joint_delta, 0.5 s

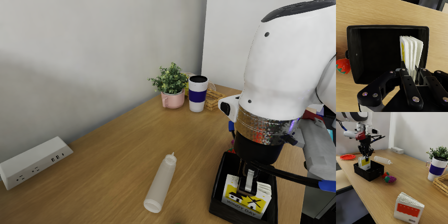R joints 25 19 2 -125 -1 143 14, 495 250 94, -2 -1 -100, -21 98 0, 18. Camera 482 518 443, 54 -64 -54, -78 -62 -3

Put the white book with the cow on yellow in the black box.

R499499500486501525498530
